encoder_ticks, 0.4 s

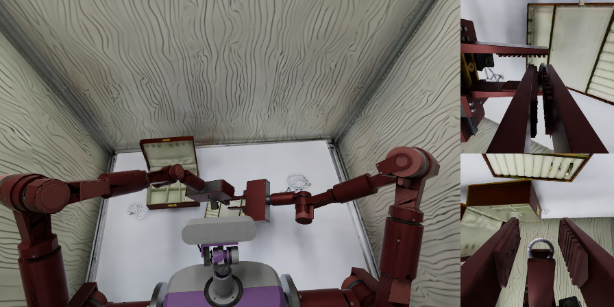R joints 64 78 -53 -120 -63 23 -13, 370 -38 145, 13 85 -50, -99 14 -1, 31. L joints 107 -90 -116 -98 -20 -30 9, 371 -16 170, -7 -50 -86, 13 85 -50, 3. Camera 52 -20 1142, 48 -2 -87, -6 -100 -1
2775,2939,1443,683,1330,2309,1904,31,3266,1024,729,927,1820,1704,2154,3

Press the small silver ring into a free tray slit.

2775,2939,1443,683,1330,2309,1904,30,3238,1025,731,927,1822,1682,2139,0
